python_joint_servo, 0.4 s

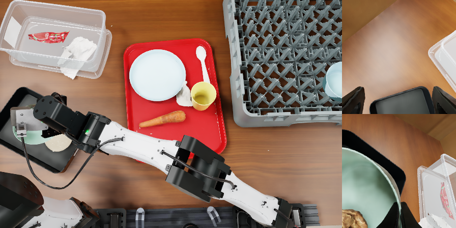R joints 66 143 121 -4 5 -38, 299 379 153, 44 77 -46, 82 -13 56, 4. L joints 40 98 98 -51 -2 -4, 344 548 279, 46 43 -78, 70 -71 2, 66. Camera 43 32 891, 30 -2 -95, -3 -100 1
right.servo_j([1.154, 2.499, 2.105, -0.070, 0.092, -0.668])
right.gripper.move(0.004)
left.servo_j([0.704, 1.705, 1.713, -0.890, -0.040, -0.078])
left.gripper.move(0.066)

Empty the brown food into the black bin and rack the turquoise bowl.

right.servo_j([1.190, 2.624, 2.245, 0.084, 0.109, -0.974])
right.gripper.move(0.000)
left.servo_j([0.708, 1.658, 1.692, -0.892, -0.009, -0.005])
